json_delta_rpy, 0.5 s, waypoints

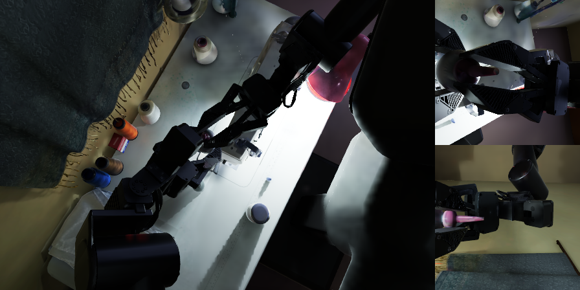R 259 46 392, 42 90 13, 91 -42 0, 23. L 261 42 316, -15 -67 -73, -96 26 -4, 47. Camera 179 149 1000, 8 -16 -98, -88 -47 0

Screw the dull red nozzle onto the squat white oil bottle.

{"right": {"position": {"x": -4.6, "y": 1.7, "z": -8.5}, "rotation": {"roll": -0.7, "pitch": 0.6, "yaw": -20.8}, "grip": 0.00}, "left": {"position": {"x": -1.4, "y": 6.0, "z": -2.2}, "rotation": {"roll": 0.6, "pitch": 0.4, "yaw": 20.8}, "grip": 0.02}}
